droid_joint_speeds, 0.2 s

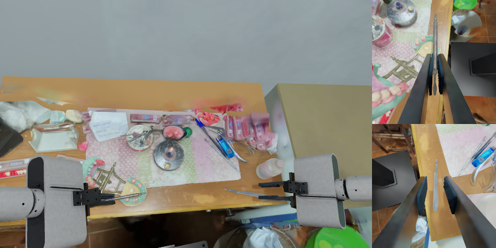R joints 15 70 -69 -86 31 -19 63, 416 -318 79, 17 55 -82, 96 -29 1, 25. L joints -128 -85 141 -90 -53 79 32, 459 82 100, 2 -58 -81, -100 -2 0, 6. Camera 382 29 733, 35 -23 -91, -18 -97 18

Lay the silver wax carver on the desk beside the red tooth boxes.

[-0.17, -0.33, 0.05, 0.07, -0.07, -0.03, -0.17, 0.73, 0.15, 0.58, -0.35, -0.34, -0.33, 0.11, 0.21, 1.00]
